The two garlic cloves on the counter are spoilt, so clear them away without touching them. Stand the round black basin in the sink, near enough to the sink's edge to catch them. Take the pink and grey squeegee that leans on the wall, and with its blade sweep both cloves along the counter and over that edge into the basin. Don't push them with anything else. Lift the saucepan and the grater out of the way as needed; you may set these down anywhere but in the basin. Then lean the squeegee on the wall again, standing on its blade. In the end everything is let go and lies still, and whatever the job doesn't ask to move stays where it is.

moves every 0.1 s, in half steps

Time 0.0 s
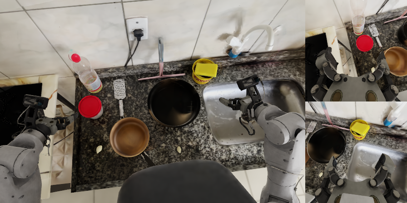C569 R580678329469559575593502537121e611690222 L410673310512560579599500486121e401683197

R492508497494504503491 L514506497496508502493
R487514495485506506491 L529514495490516503493
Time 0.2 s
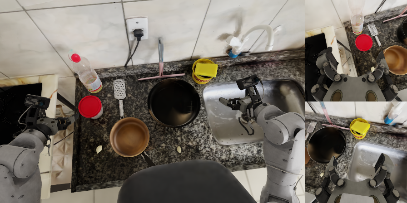C569 R580679329469561573593505535116e611689223 L411674309514562578598500482117e400682197

R475522489475508511477e533472516 L547524491483526506483e450452501
R469528489468512517482e540462518 L562530488479534508486e437434505
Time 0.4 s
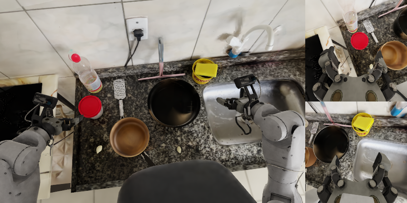C569 R576682328468566568594515530102e613687225 L417676308521566572596500471106e395678198

R469536487464514514470 L566538485475538511477
R465538486462514516479 L572540484473540511483
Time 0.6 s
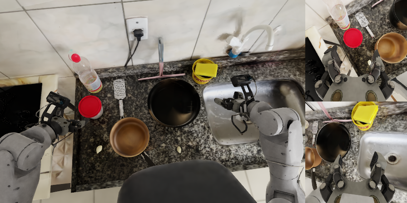C569 R573686326468573560595524522084e615685228 L425680306528574561591501458092e391672201

R459540488464514518468e517472532 L576536486473542511475e464442555
R457544489464514518478e521468530 L576534488473542511483e469442563
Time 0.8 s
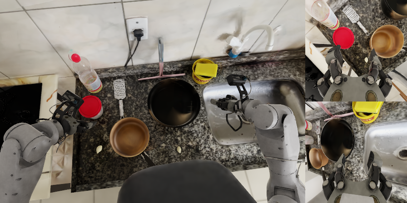C569 R568691324464578551593534513065e616683231 L433684305534580549583499444077e388667207

R464560502468512513476 L572540487474540513475
R458568514475508511487 L580544488475542511483
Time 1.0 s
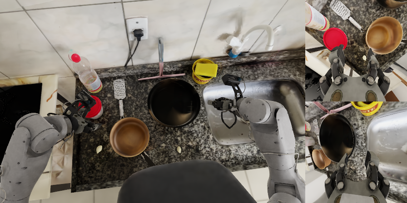C569 R565697325463582544592539505051e616682234 L440689303536586536574497433062e388665214

R464558518485504506493e494496519 L583556495477536508480e518490574
R474544519e507488511 L576568502481530506488e521492565
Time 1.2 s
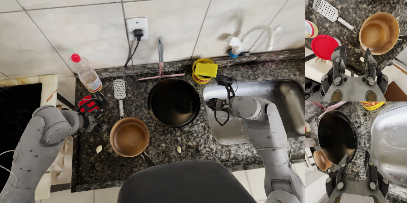C569 R561702327461582541591541503047e615682236 L448695303537589524566493425050e390664221

R493522511 L552562505490518503494
R498508502 L531552509496506500500
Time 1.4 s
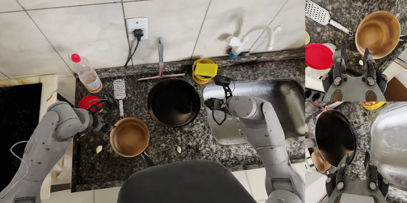C569 R560704328462583541591541503047e616681236 L453701304538590520562491422046e392665225

Re516484500 L512528505
Re516484498 L506512499e494488501
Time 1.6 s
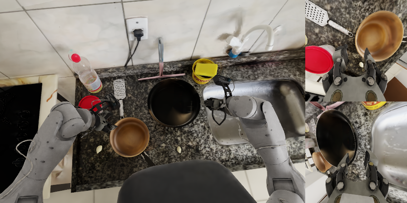C569 R560704328461583541591541503047e617680236 L454703304538590519562491422046e392665225

R506500501 Le490484501
hold
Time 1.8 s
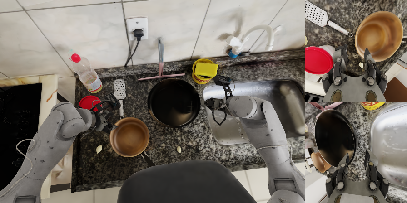C569 R560705328462583541591540503047e617679236 L454703304538590519561491422046e392664225

hold
hold
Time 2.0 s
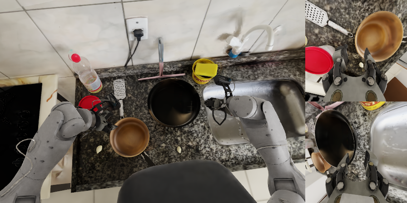C569 R560704328462583541591541503047e617679236 L454703304538590519561491422046e392664225

hold
hold
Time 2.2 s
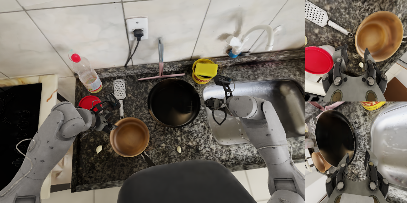C569 R560704328462583541591541503047e617679236 L454703304538590519561491422046e392664225

hold
R489520509 L510522505
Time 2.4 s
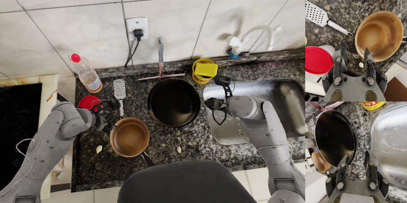C569 R560705328462583541591540503047e617679236 L454704304538590520562491422046e392664225

R478540518 L517544512500498502500
R468554521 L527560513
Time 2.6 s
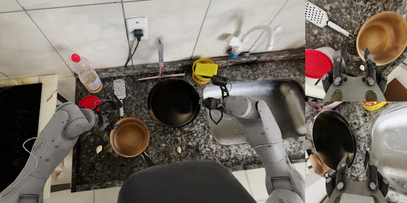C569 R558709330463583541592540503047e615681237 L456709306537591520563492422046e393665226

R463558522500500502500e483510512 L531566515e508500517
R470548519e491504511 L525554511e503490514
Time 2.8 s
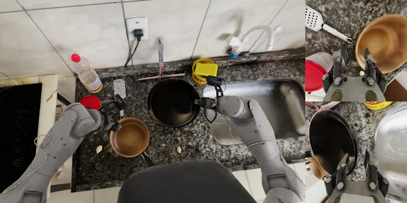C569 R555715333462583542591541502047e614682239 L459715308538590520562491422046e394666228

R483536512 L512538505
R491516507500500500460 L506518505502500500460
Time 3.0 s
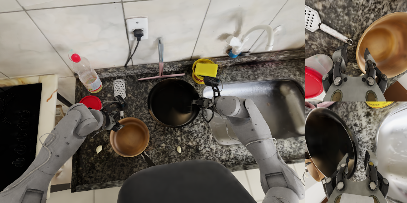C569 R554718334462583541591541502041e613682239 L460718308537591520563491422040e395666229

R496504502500500500460 L506506501500500500460
R498500502502500500466 L502502498500500500467
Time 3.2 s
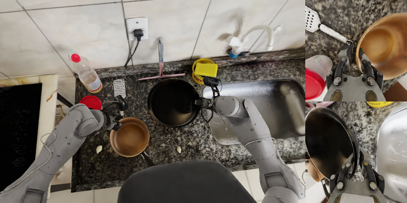C569 R553718334462583542591541502010e613682239 L460718308537591520563491423010e395666229

R498500502502500500486 L502500498500502500487
R498502500500500500495 L502500500500500500495
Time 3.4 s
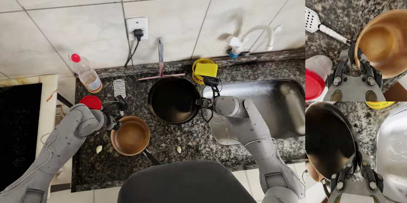C569 R553718334462582542591541502006e613682239 L460718308538590520563491422006e395666229

R498502498498500500495 L502500500500500500495
R498500498500500500495 L500500498500500500495
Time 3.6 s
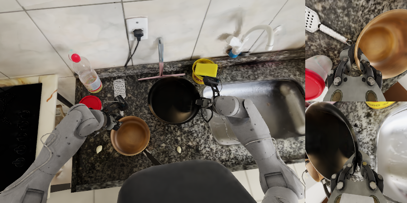C569 R553718334462582542591541502006e612682240 L460718308538590520563491423006e395666229

R498482498 L500482498496502500495
R500464500500500504495 L500464500494502497495
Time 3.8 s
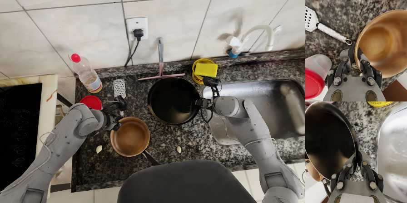C569 R553717333462583541591541502006e613682240 L460717307537591517562489422006e395665230

R514446497 L504448515494500497495
R531438495 L511440527496498496495e498458538
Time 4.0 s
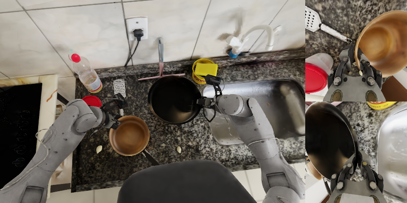C569 R554712332460582541590543502006e614680240 L461712309538591515562486423006e395663232

R533452493e539464494 L515448532e496454538
R531466495e537464492 L505464527
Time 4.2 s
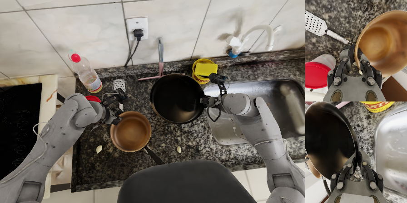C569 R557707332460582541590543502006e617677239 L462708311539591515562486423006e395659235

R524484499 L500482516
R510492501 L503492506
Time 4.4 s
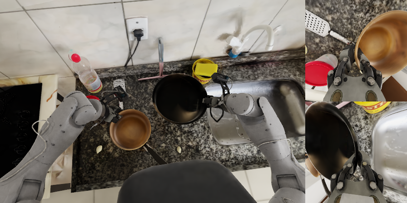C569 R559706331461582541591542502006e619675239 L461707313539591516562487423006e395658237

R502496500 L504496500
R502496502 L504496500
R502496502 L504496500
R502496502 L504496500
R502496502 L502496502
L502498502
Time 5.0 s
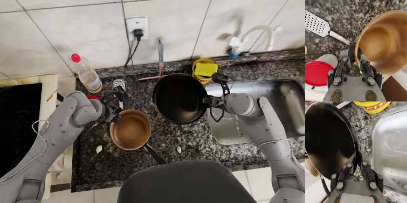C569 R559706331461582542591542502006e619675239 L462706313539591515562486423006e395658237

hold
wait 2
R523498490
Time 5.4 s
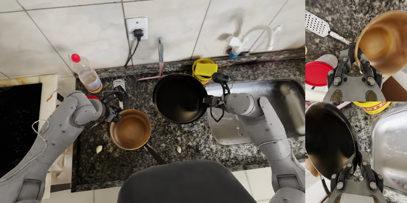C569 R559705331460582542590543503006e620675238 L462706313539591515562486423006e395658237

R548498483502502498495
R584502471 L502498504500494500496
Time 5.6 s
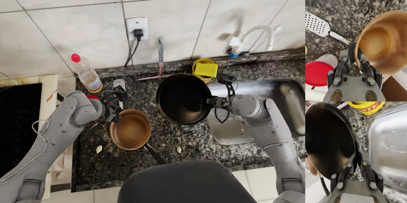C569 R565705329461581543590543503006e623673234 L462706313539591516563486424006e395658237

R603504461500504496495 L505498509500488500496e493476507
R623508463501506494495 L508498517500480500496e493474509
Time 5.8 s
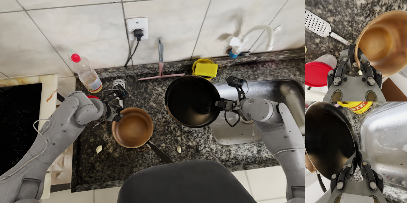C569 R575704326462581544591542502006e628670227 L463706314539590518567485428006e395657238

R629508463501504494495e542452422 L504502521500472504496
R632510468501504494495e529462433 L507500525502466502495
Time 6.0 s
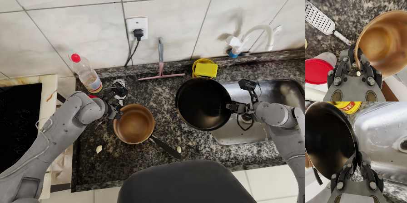C569 R588704323463581546591541502006e632666220 L463706317535591523576486437006e395656239

R635512474499504494495 L515500526502466500495
R633512478496504498495 L515500526502464500496
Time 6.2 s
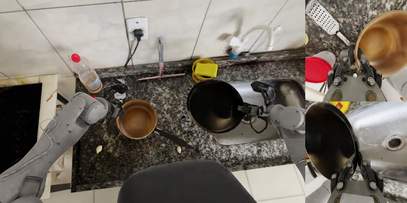C569 R601704321465581546592539502006e633664215 L464706320531591528584487448006e397656240

R632508484498506500495 L515500526500464500496e514494520
R630514488500506500495 L517500526500464500495e516492524
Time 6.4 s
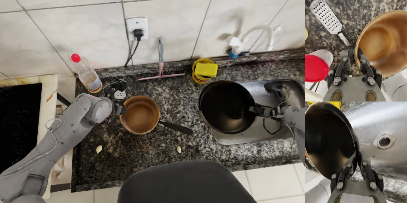C569 R614704320465581547592538502006e633664213 L466706323527591532591486461006e398656242

R626520489 L513500528502464502495
R604548489498504500495e509482495 L513500528502464502495
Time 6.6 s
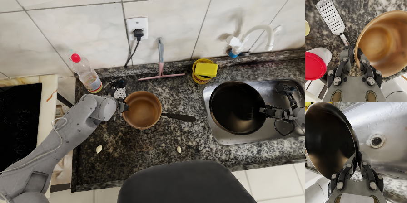C569 R626707319466581548592538501006e633663212 L467706326522591536596487474006e400656244

R581572491e506484499 L515500528500464502496
R547594489496502498495 L515500530502464502496
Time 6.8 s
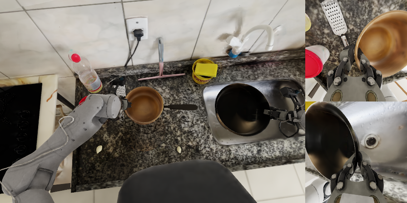C569 R633714319467581548593538501006e634662213 L468706329516591539598488488006e404657247

R521600492 L515500530502462500495
R501598494 L515504528502462500496
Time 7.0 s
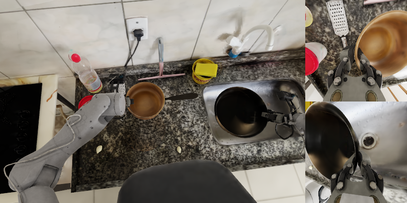C569 R634723319467581548593537500006e633663213 L469706332510590541599488503006e407657250

R497598494 L513506530502464502496
R493592493 L512528523500474502496
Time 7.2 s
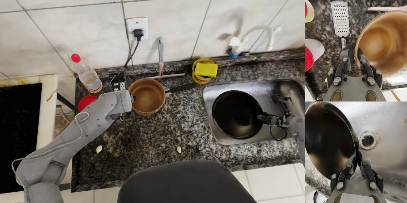C569 R634733318467581548593537500006e632666214 L470707335504590543598488515006e412659252

R492584495 L508546517500482500495
R494566497 L504552504500490500496
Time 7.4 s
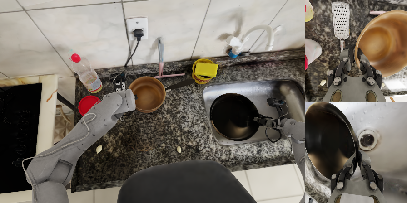C569 R634740318467582548593537500006e630669216 L471712337502590544597489520006e416663252

R496552498 L505548494
R498528500 L500524498
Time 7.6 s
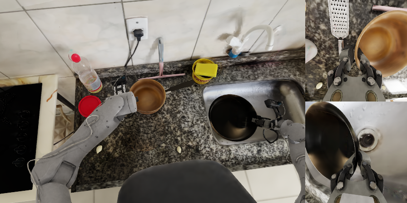C569 R634744318467582548593537500006e629670217 L471716336501590543597489521006e417666251

R498512498 L498508500
hold
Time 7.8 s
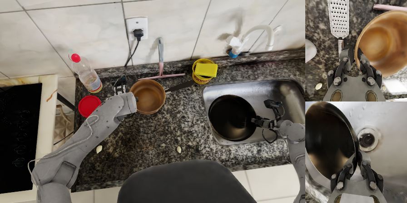C569 R634745318467581548593538500006e629671217 L471716336501590543597489521006e417666251

R500504496
R500504496
R500504498
R500504498
hold
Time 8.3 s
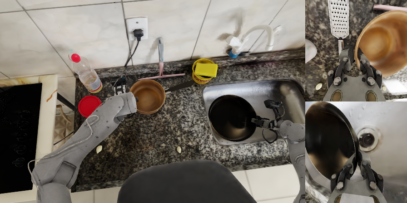C569 R634745318467581548593538500006e629671217 L471716336501590543597489521006e417666250

hold
R494502497
R488500497
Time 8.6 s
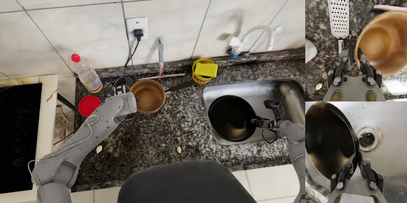C569 R633746318467582547593538500006e629671217 L471716336501590543597489521006e417666250

R486500499
R488498501
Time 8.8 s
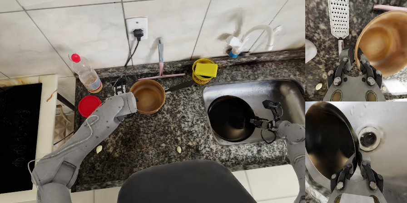C569 R632746317467582547593538500006e629671216 L471716336501590543597489521006e417666250

R488498501
R488498501
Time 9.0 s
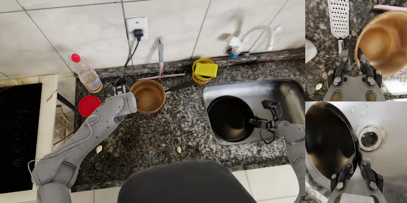C569 R631746317467582547593538500006e629671216 L471716336501590543597489521006e417666250

R488498501
R488500499
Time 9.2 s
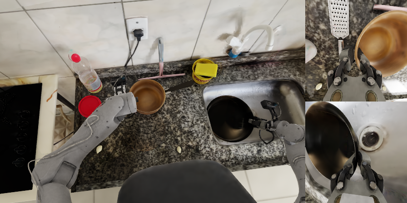C569 R630746317467582547593537500006e629671215 L471716336501590543597489521006e417666250

R488500499
R484500498
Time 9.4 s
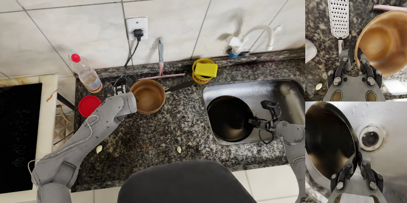C569 R630745317468582547593537499006e629671215 L471716336501590543597489521006e417666250

R500500500500500500495
hold
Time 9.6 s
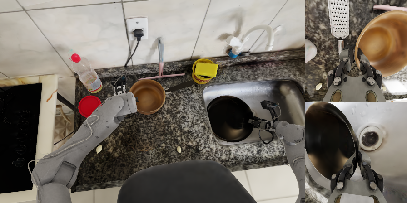C569 R630745317468582548593537499006e629671215 L471716336501590543597489521006e417666250

hold
hold
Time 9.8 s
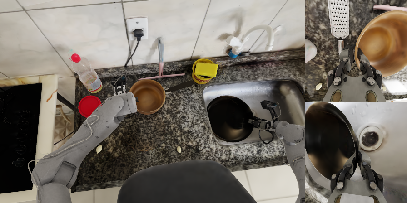C569 R630746317468582548593537499006e629671215 L471716336501590543597489521006e417666250

hold
R498500500500500500514 L500500500500500500514
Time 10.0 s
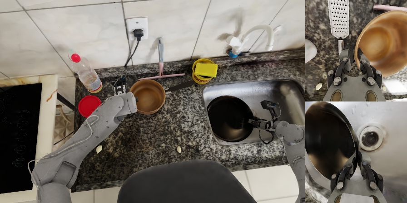C569 R630746317468582547593537499006e629671215 L471716336501590543597489521006e417666250

R498502500500500500510 L500500500500500500510
R498504498500500500534 L500502498498500500533
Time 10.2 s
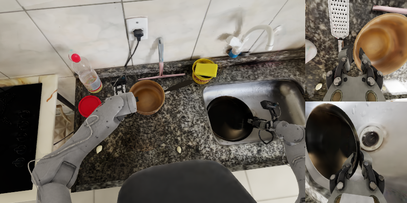C569 R630746317468582547593537499019e629671215 L471716336502590544597488521019e417666251

R500506498500500500528 L500506498498500500527
R514468479500500500524 L498466478500500500523
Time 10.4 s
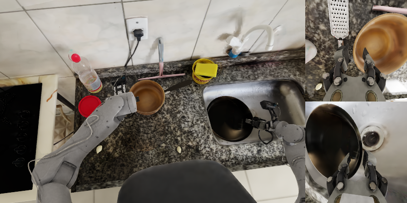C569 R629745316467582548593538499041e629670213 L471715336501590543597489520040e417667250

R529430459500500498509 L496426459500500500510
R524394464 L475404449506506499505
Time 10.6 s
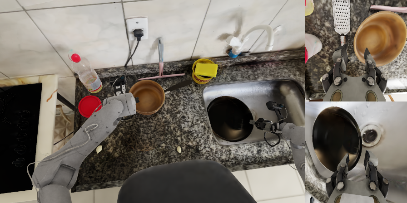C569 R632736313467581548593538499047e632667209 L470706331502590544598489519047e415667248

R506378479 L450404442510512501500
R482370498 L416422441515518506500
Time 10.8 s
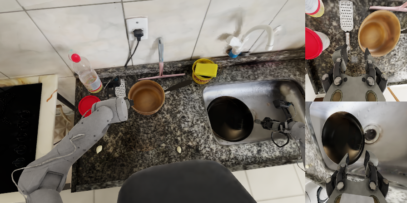C569 R631724311468582547593537498047e633663206 L465696325504588548598488513047e406664244

R469370511 L397436445519522508500
R441386526507498495500 L385454446519522508500
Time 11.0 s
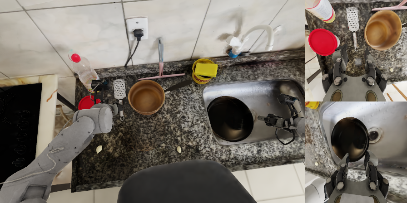C569 R627711313468582548593537498047e634662205 L454690320507584554600490503047e396662234

R420402536511498493500 L383458447517520506500
R395434539511496491500 L377468449515514506505e416444364
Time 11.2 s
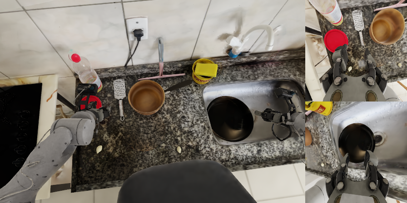C569 R618703316470581551594535499047e635660206 L443685315510580559599492494048e387658221

R383456546513496489500 L370472452513508505505e427420357
R375474545515496488505 L366484456512504505509
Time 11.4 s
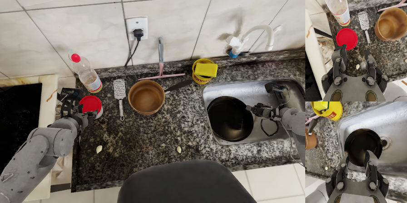C569 R607699321473579555595532501048e636658210 L431682311512576563599493490053e380649207

R373478545515496488505 L364488459510502505506
R373480543513494487500 L362500457505502507509
